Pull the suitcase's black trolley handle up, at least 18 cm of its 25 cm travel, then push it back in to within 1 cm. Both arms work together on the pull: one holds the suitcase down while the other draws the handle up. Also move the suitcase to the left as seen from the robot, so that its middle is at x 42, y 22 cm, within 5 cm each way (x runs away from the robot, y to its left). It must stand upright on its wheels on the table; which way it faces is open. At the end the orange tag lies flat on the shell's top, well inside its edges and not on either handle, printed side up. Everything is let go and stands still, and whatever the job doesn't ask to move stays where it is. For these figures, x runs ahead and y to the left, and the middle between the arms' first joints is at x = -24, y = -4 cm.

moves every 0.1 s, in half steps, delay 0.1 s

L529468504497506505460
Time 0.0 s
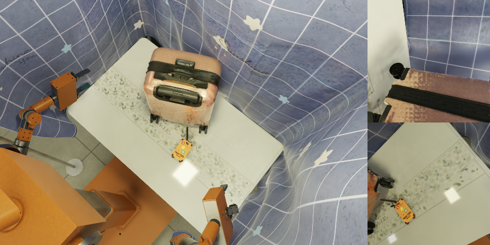C573 R540761257536582546525539411089e498776217 L395788386562536569526407526088e338775260

R497502505 L557434511494512509460
R497502505 L566416516494514509460
R496500503 L569414517496516509460e572532618
R496500503 L569410519495514507460e569526633
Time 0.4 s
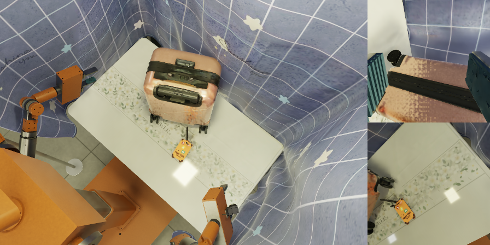C573 R540761257536582546525539411088e498776217 L406777386566546560536411529048e352779273

L570414515494514509460
L571408519497514507471
L568414515495516507483
L567412517496514509500e589458640
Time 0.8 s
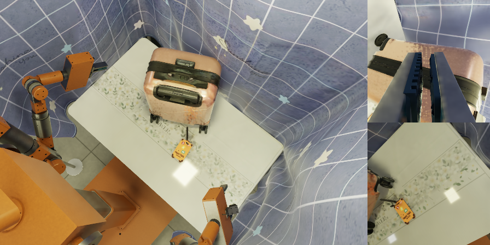C573 R540761257536582546525539411088e498776217 L421761388568554549546416530002e369779301

L567412517496514509500
L569412517496514509500
L568414515495514507500
L568410515495514507500
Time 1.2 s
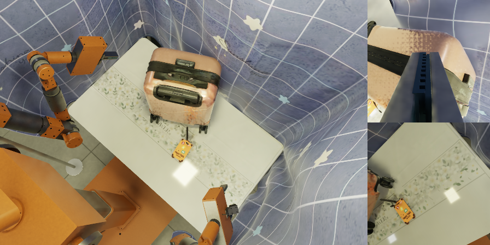C573 R540761257536582546525539411088e498776217 L436744390568563538556422529000e387768327

L568412515493514507500
L539450511497508505500
L507480507
L498498502
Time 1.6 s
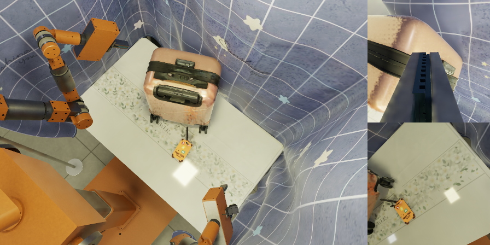C573 R540761257536582546525539411088e498776217 L447731392568567530561425526000e399753340

hold
L498496502
L498496502
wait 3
L508504500496498501500e502500498
L531518504491490504500e505498495
L558534507485482509500e508498490
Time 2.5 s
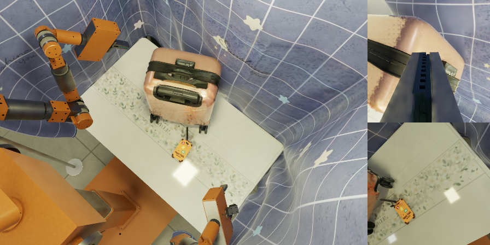C573 R540761257536582546525539411088e498776217 L448732393567568530561427530000e399753339

L579550507482476514500e514494487
L586560503483470518500e517492484
L590566501489468516500e517492482
L583564496495470515500e515494483
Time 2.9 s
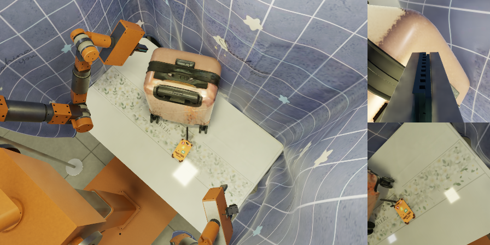C573 R540761257536582546525539411088e498776217 L465743395553578534559438551000e402752337

L570560492501474514500e515492483
L551544492504482509500e512494487
L529526494503490506500e507496493
L512510498e504496497
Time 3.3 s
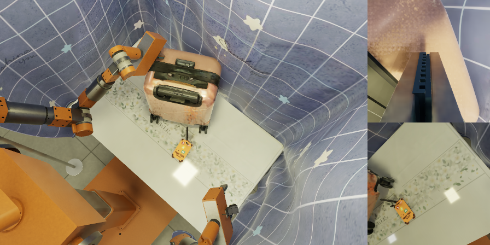C573 R540761257536582546525539411088e498776217 L478754394539582542555442561000e404751334

hold
hold
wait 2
L500504500
L500506500
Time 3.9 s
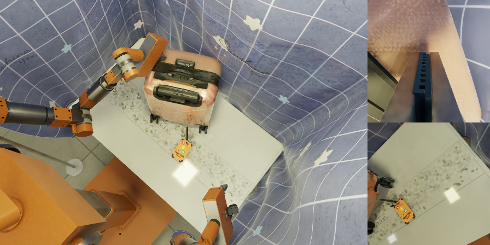C573 R540761257536582546525539411088e498776217 L479755393539582543555442561000e405751333

L500508500
L500508500e487504519
L500510500e486506523
L498508502
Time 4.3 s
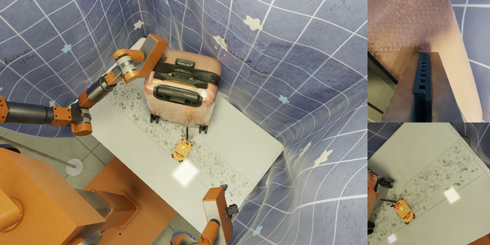C573 R540761257536582546525539411088e498776217 L480756393539581543554442561000e403752334

L498508500
L500500500
L500500500
hold
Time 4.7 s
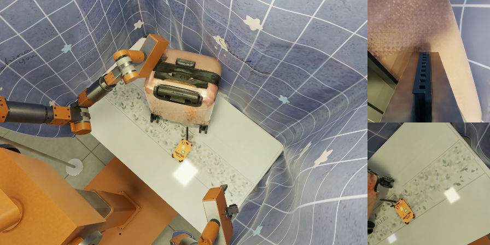C573 R540761257536582546525539411088e498776217 L480756394539581544554441560000e403752336

L498500500
L500498500
hold
L498504498
L498506498
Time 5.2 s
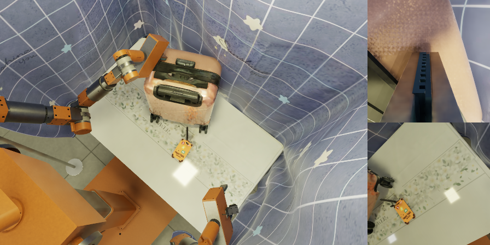C573 R540761257536582546525539411088e498776217 L480756394539581544554441560000e403752336

L500504500
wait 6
R503500504500498498500e500500500
R507498513496494493500e500500500
R510494529495490487500e500500502
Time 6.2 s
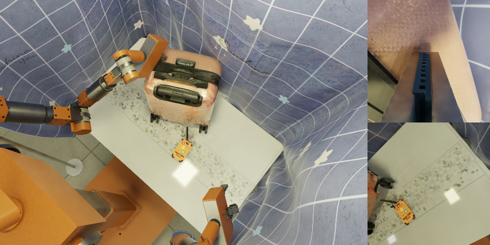C573 R540760258536581546526538411088e498776217 L480756394539581544554441560000e403752336

R512492542492484479500e501500504
R513490555489478474500e501498506
R511486567486474468500e501498506
R510484580484470460500e501498506
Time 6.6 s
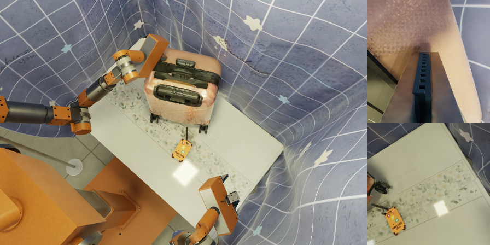C573 R543758268544578545544526414088e498776218 L480756394539581544554441560000e403752336

R503482589483466456500e501500504
R495482599480464451500e503498506
R484482605477462445500e505498505
R473480609477460443500e505498505
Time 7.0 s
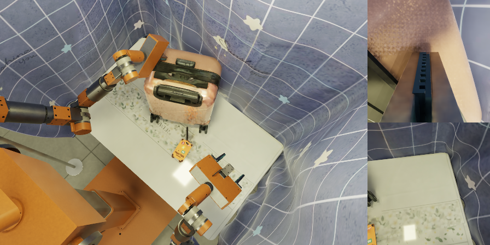C573 R544754288558566548568493427088e499776219 L480756394539581544554441560000e403752336

R457482614478458439500e507498503
R443484615477456435500e506500501
R428490612475454434500e509498502
R415494606477456433500e509498502
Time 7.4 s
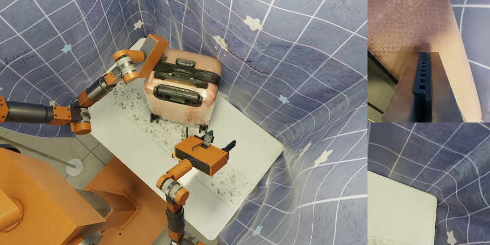C573 R534750313567545559573448457088e500776220 L480756394539581544554441560000e403752336

R405502596481456434500e510498500
R393510588481456436500e512498500
R390518575482460438500e511496502
R392522562485462444500e509496502
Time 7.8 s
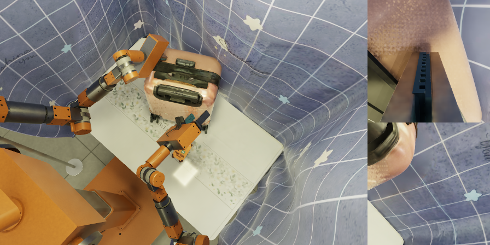C573 R513751333561522576547412488088e502775220 L480756394539581544554441560000e403752336

R397528549488466447500e510498500
R411528536490472457500e508498500
R426528527491476465500e506498501
R446522515495482474500e508498498
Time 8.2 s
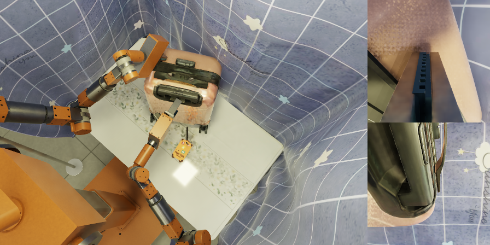C573 R492757343547510588513401504088e504775220 L480756394539581544554441560000e403752336

R469514506497490486500e504498499
R488506502499496494500e502500500
hold
hold
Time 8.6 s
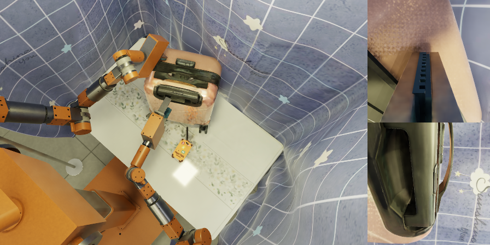C573 R486759345542507591503400506088e504775220 L480756394539581544554441560000e403752336

hold
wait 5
R510502508500500500460
R520504517500500500460
R522504518500500500463e478512490
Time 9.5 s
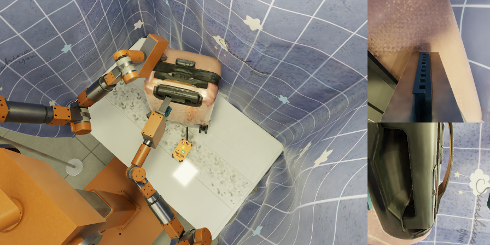C573 R487759346541507591502400506073e504775220 L480756394539581544554441560000e403752336

R520504517500500500475e466518484
R516508517498502502488
R511506522
R511500526
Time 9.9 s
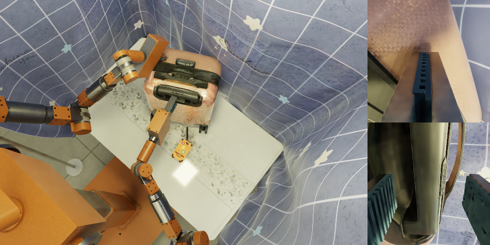C573 R491760350542507590502400507044e502776219 L480756394539581544554441560000e403752336

R513500524e481504506
R513502524e476506503
R507504517
R504502511
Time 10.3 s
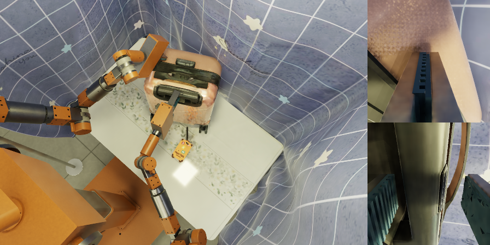C573 R494760355542507590502400507043e500776222 L480756394539581544554441560000e403752336

R506500511
R504500507500500500469
R500500502500500500469e489504498
R500500500500500500479e489504496
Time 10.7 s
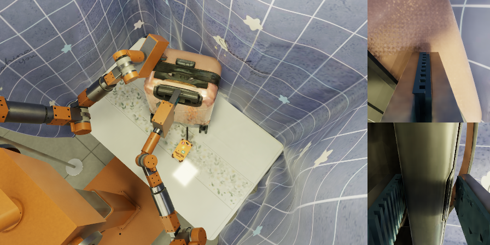C573 R495761357542507590502400507029e499775223 L480756394539581544554441560000e403752336

R500502500500500500487
R500500500500500500487
R500500500500500500487
R500480500
R500460500
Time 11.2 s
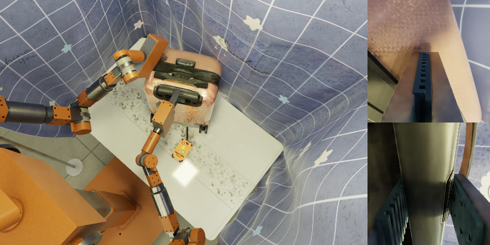C573 R495760357542508590502400507025e499775223 L480756394540581544554441560000e403752336

R500422500
R500394500
R498378502
R498382502
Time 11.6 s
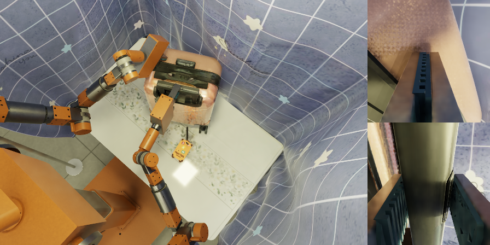C573 R495744357542509590503400509026e501771230 L480756394540581544554441560000e403752336

R500384502
R500382502
R500378502
R500376500
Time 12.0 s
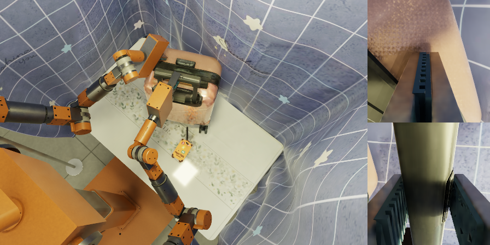C573 R495720357542509590503400509026e503762242 L480756394540581544554441560000e403752336

R498430500
R498474502
hold
hold
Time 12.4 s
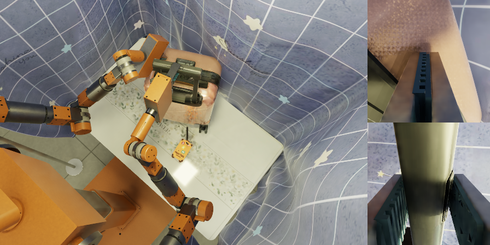C573 R495707357542508590502400508025e504756250 L480756394539581544554441560000e403752336

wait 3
R500512500
R500524500
R500530500
R500530500e486526478
R500530498e484526479
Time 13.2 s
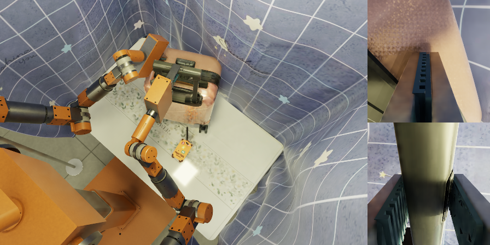C573 R495710357542506590502400506025e503758247 L480756394539581544554441560000e403752336

R500534498
R502532500
R500524500
R500522500
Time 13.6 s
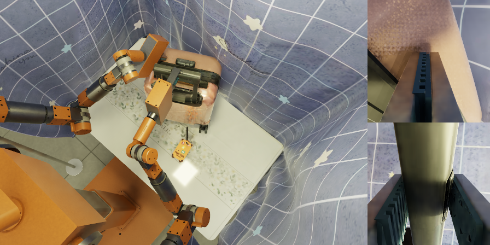C573 R495716357542506590502400506025e502762244 L480756394539581544554441560000e403752336

R500528500
R502530500
R500530500
R500532500
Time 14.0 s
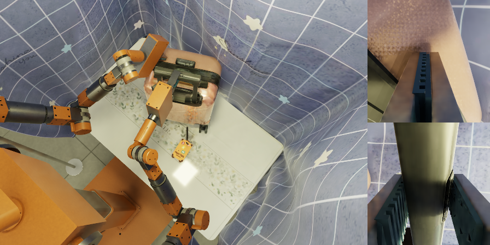C573 R495721357542506590502400506025e501764241 L480756394539581544554441560000e403752336

R500532500
R500530498
R502522500
R502524500
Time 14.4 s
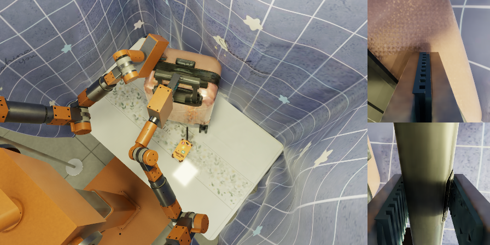C573 R495727357542506590502400506025e501767237 L480756394539581544554441560000e403752336

R500528500
R500530500
R500530500
R500532500
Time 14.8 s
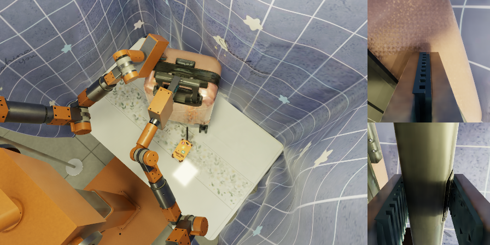C573 R495732357542506590502400506025e500769234 L480756394539581544554441560000e403752336

R500532498
R502530498
R502522500
R500524500
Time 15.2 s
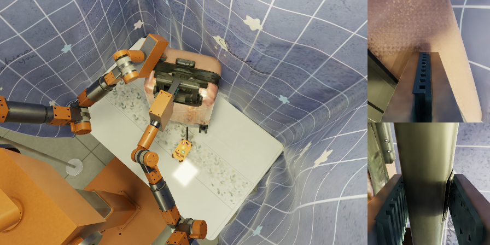C573 R495738357542506590502400506025e500771231 L480756394539581544554441560000e403752336

R500528500
R500532500
R500530500
R500530500
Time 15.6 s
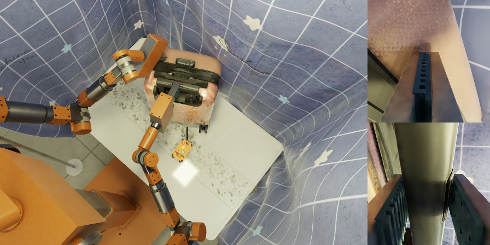C573 R495744357542506591502400506025e499773229 L480756394539581544554441560000e403752336

R500530498
R502530498
R502524500
R500520500
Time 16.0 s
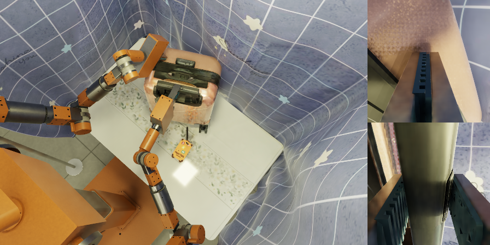C573 R495749357542506591502400506025e498774226 L480756394539581544554441560000e403752336

R500522500
R500522500
R500520498
R500516498
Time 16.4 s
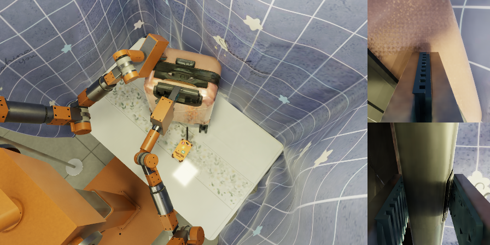C573 R495753357542506591502400506025e497775225 L480756394539581544554441560000e402752336

R500516500
R500514500
R500512500
R502512500
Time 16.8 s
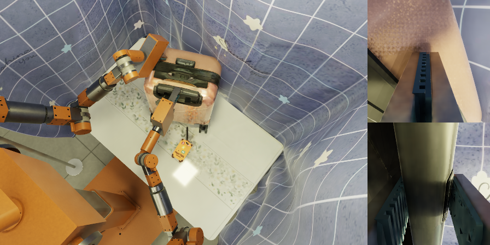C573 R495756357542506591502400506025e497776223 L480756394539581544554441560000e403752336

R500512500
R500510500
R500508500
R502508500
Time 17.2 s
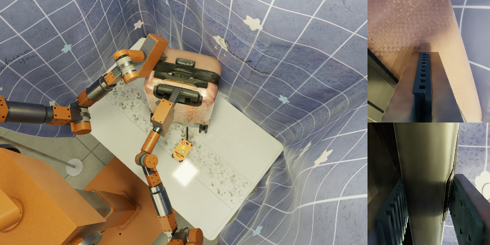C573 R495758357542506591502400506025e496776223 L480756394539581544554441560000e403752336

R502508500
R500508498
R500506500
R500506500
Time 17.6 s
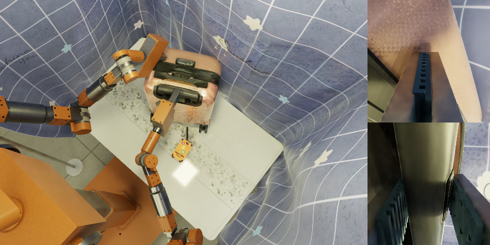C573 R495759358542506591502400506025e496776222 L480756394539581544554441560000e402752336

R500506500
R500506500
R500506500
R502506500
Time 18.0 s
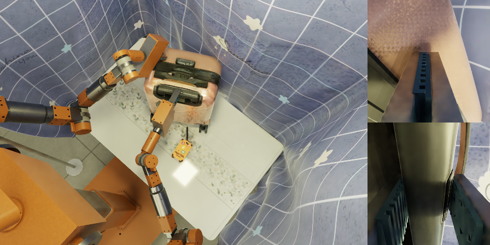C573 R495760358542506591502400506025e496777222 L480756394539581544554441560000e403752336

R500506498
R500508498
R500508500
R500504500
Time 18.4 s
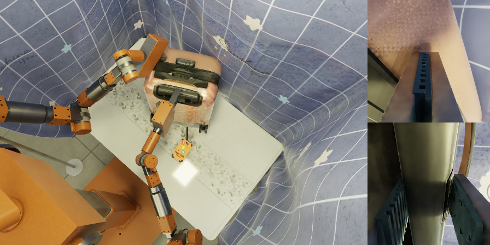C573 R495761357542506591502400506025e496777222 L480756394539581544554441560000e402752336

hold
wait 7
R498500502 L492494500502502500514
R494500503 L482486502502504498507
R487500507 L482484502502504498512
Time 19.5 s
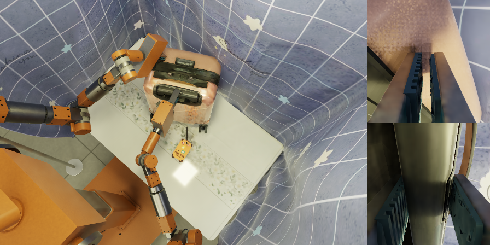C573 R494761358542506591502400506025e495777222 L478755394540581544554441560007e402752336

R480500512 L486488501502502498508
R476500515 L488486502502502498505
R474500515 L488488502e489502518
R474500515 L486486501502502498500e488502521
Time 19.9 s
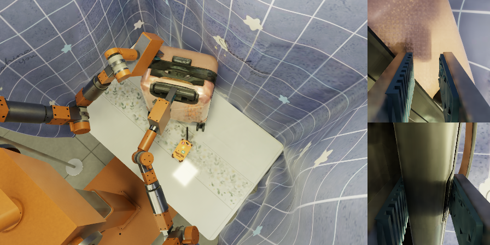C573 R490761360542506591502400506025e492777224 L475753394542580543555440558016e400753337

R474500513 L486484503
R474500513e466500513 L488488502502502500500
R482498510e471502508 L492490502
R482500512 L490490502502502498512
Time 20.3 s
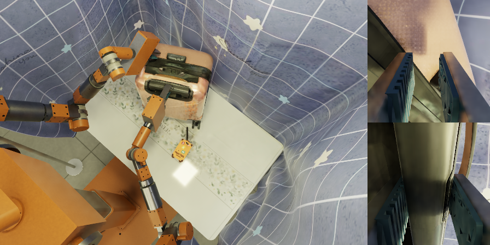C573 R485761363542506591502400506025e487777227 L472751394543579543555439557016e399754339

R478500514500502500490 L488488502502504498512
R477498517 L486488503502502498505
R477500517 L486486501
R474498515 L486486501502502500500
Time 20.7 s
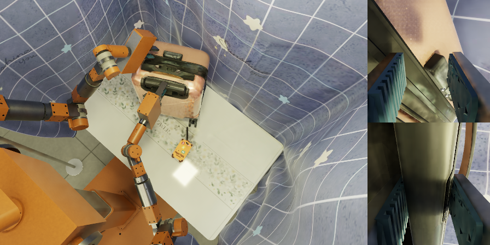C573 R481761366543506590502400506025e482776230 L470748394545578544555437555028e398754341

R476500515 L488486502502504500500
R477498517 L488486502502504498500
R482498512 L490490502
R482500512e473496509 L490490502502500498512
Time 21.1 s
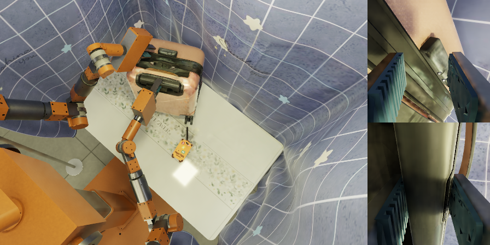C573 R476761369542506590502400506025e478775234 L467746395547577543556436553028e397754342

R481498516e470494512 L488486502502502498512
R479500518 L488486502502502500505
R477500517 L488488502502502500500
R477500519 L486486501
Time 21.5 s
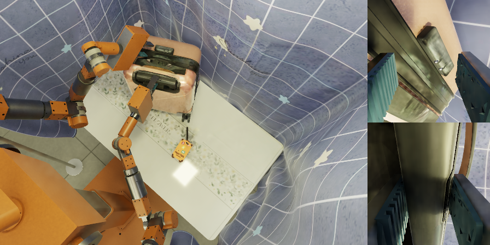C573 R472761372543506590502400506025e473773236 L465743395548576544556435552040e396754343

R477498519 L486486503502502498500
R477498517500502500490 L488486502
R484498511 L490490502500502498500
R482498514 L492490502502504498512
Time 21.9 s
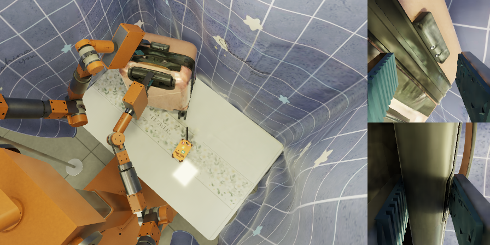C573 R468761376543506590502400506025e469771240 L462740395549575544556434551040e396754344

R481498518 L488488502502502500512
R479498518 L486486501502502500505
R477498519 L488484500
R477498519 L486486503502502498500
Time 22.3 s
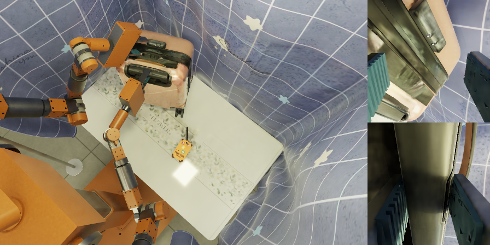C573 R464761379544506590502400506025e465769243 L459738395551574543556433549052e395754345

R477498519 L486486503
R479498518 L486486503502502498500
R484498513 L492490502
R488498511 L494494501
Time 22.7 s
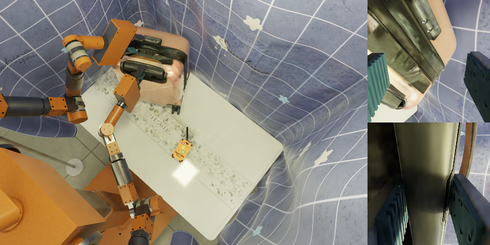C573 R460761383543506590502400506025e462766247 L457735396553573543556432547052e395753347

R489498508 L494494501502502500500
R493496505500500500517 L494494501
R498496502500500500518 L496496501
R494494491502500502511 L494492501500502498510
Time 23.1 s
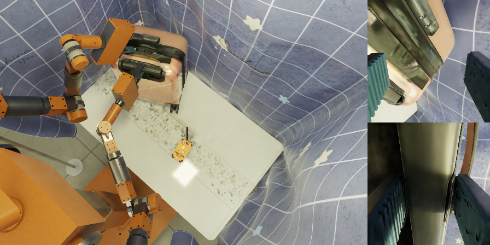C573 R458761385543507590502400507036e460765248 L456734396553573544556431546052e395753347

R492494479 L488488502502502498510
R489496474 L486486503
R489496476 L488486500502502498500
R489498476 L488486500
